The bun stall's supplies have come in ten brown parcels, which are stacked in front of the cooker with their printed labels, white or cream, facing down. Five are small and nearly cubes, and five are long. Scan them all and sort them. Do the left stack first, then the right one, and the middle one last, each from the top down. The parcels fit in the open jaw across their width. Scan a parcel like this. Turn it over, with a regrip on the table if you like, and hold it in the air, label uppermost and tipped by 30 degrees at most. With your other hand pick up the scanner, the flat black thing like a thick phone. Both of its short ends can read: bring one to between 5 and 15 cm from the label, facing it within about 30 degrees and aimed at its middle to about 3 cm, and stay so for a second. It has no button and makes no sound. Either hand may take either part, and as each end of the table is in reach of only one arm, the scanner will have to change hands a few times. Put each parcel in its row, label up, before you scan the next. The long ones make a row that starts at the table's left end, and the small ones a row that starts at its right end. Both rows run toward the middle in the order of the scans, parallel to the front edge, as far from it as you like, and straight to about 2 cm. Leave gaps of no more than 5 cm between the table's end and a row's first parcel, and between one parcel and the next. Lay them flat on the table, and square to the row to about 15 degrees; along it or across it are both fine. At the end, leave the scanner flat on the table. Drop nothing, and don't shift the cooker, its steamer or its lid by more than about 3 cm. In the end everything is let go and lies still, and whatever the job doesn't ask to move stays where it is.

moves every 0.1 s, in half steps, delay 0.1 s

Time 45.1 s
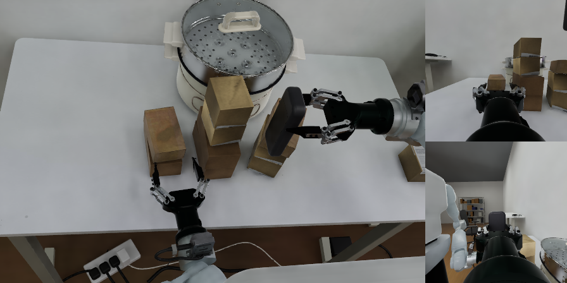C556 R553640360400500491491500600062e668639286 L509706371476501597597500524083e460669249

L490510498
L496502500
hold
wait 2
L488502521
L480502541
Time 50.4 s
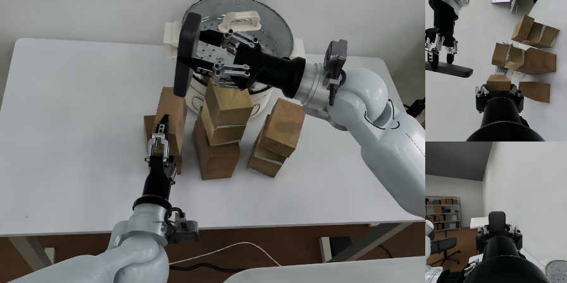C556 R505619376403499524524500597062e642654303 L505674372511507599524597491070e424638252

R488500503 L488508497506500573490e544548412
R493500499 L486508498509502596490
L489502501514504611490
L491498500516506619490e493492508
L493498499515506626490
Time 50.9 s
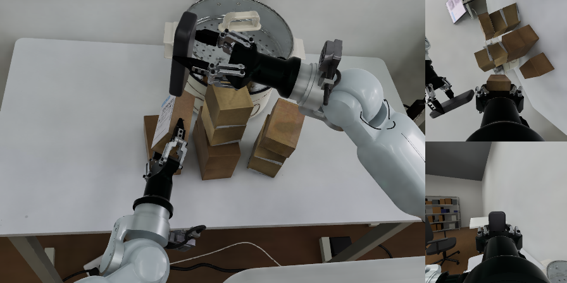C556 R503620376403499525525500597062e640654303 L506675372513507599459591499070e431646239

L493496499517506632490
L494492501519508631490e496496506
Re509492505 L494492501518508629490e497498504
Re509492505 L492494502510502575490
L498496501503500516490
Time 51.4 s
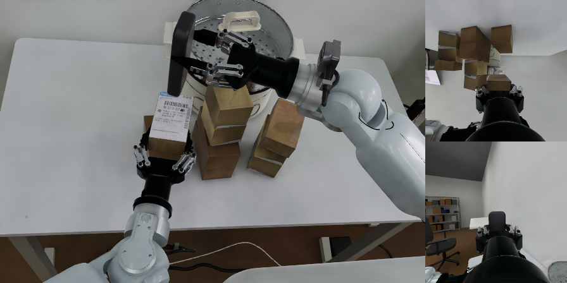C556 R503619376403499525525500597062e640654303 L505675372512507599401504511070e428644243

hold
hold
hold
hold
hold
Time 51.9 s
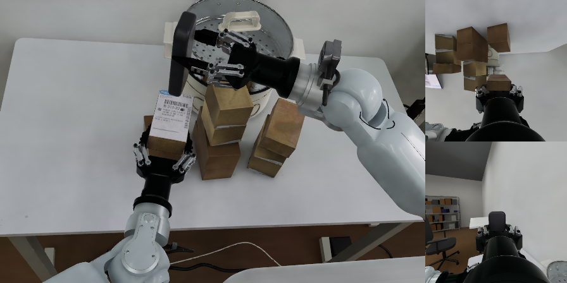C556 R503620376403499525525500597062e641654304 L505674372511507599401500511070e428644243

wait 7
L491510504e501500497
L465536515496498502490e500500491
L425570528490496503490e502500481
L380596536488492503490e502498472
L335610536488488503490e502498468
L300614524488484503490e503496465
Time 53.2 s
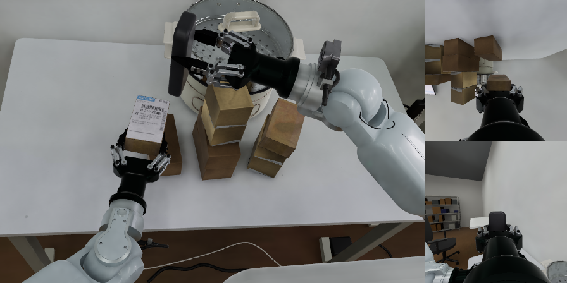C556 R503620376403499525525500597062e641654304 L489689378509512599400501509070e429643239

L275602507490482503490e502494463
L265588487492482502490e502492463
L269566472495480503490e501492466
L294548460496482502490e501492470
L340528460497486504490e502492477
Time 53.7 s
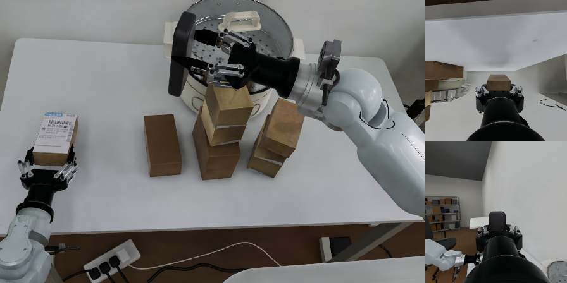C556 R503620376403499525525500597062e641654304 L436710377496518598400501496070e429642231

L397516470499490503490e500494487
L456504488e500498496
L489502496
hold
hold
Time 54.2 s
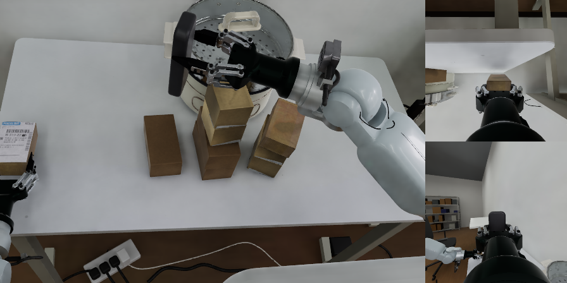C556 R503620376403499525525500597062e641654304 L419713372491519598400500490070e430642228

hold
L501522493496500500490
L502542486491500500490
L505548482488500499490
L503536488491500500490
L501524493e516518492
L502528495496500500514e523524493
